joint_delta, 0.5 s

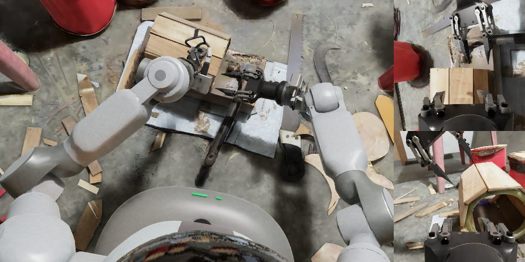R joints -23 72 -16 41 23 13 -63, 533 36 211, 10 94 -32, 99 -14 -9, 49. L joints 38 -62 7 -102 58 31 69, 543 102 287, 54 -15 -83, -83 10 -55, 60. Camera 118 19 1265, 23 5 -97, 22 -98 0

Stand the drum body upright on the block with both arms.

R513539494446490521512501 L516466474538525463486501
